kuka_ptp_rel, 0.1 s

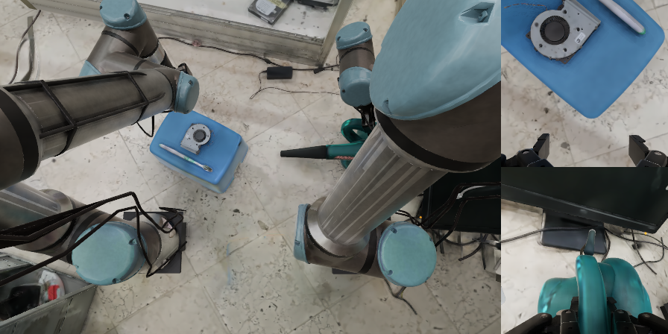R joints 78 -67 131 -129 -121 -86, 327 -351 157, -46 -43 -78, -89 24 39, 31. L joints 69 -75 130 -142 -92 -33, 435 250 187, -6 -1 -100, -23 97 0, 87. Camera 75 2 941, 17 2 -99, 0 -100 -2

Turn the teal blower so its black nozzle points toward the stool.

R: PTP_REL {A1 0.14, A2 1.00, A3 -1.11, A4 1.29, A5 -0.14, A6 0.22}
R: GRIP(0.0)
L: GRIP(87.6)
